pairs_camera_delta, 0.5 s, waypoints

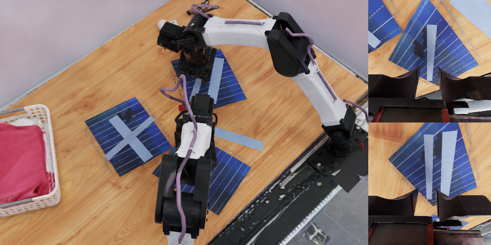R 33 -133 1441, 8 18 98, 97 21 -12, 48. L 32 121 1287, -3 31 95, 99 -10 6, 49. Camera 1186, 0 -53 -85

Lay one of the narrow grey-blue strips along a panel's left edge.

R: position x=+8 y=+19 z=+26 rotation rx=+0.0 ry=+1.4 rz=-0.4 grip=-1 | L: position x=+4 y=+14 z=+21 rotation rx=-0.3 ry=+0.5 rz=+0.6 grip=-1
